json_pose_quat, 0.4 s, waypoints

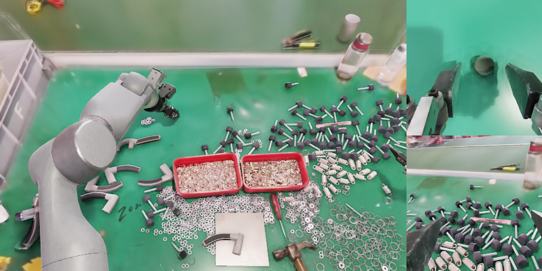R 542 -451 217, 88 38 -28, 39 -92 0, 88. L 767 213 28, 41 -26 -87, -54 -84 0, 46. Camera 103 80 904, 55 2 -84, 3 -100 0
{"right": {"position": [0.542, -0.451, 0.217], "rotation": [0.120, -0.783, -0.161, -0.589], "gripper": 0.088}, "left": {"position": [0.767, 0.213, 0.028], "rotation": [0.069, 0.928, -0.273, 0.243], "gripper": 0.046}}

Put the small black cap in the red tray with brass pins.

{"left": {"position": [0.767, 0.212, 0.014], "rotation": [0.073, 0.927, -0.272, 0.248], "gripper": 0.001}}
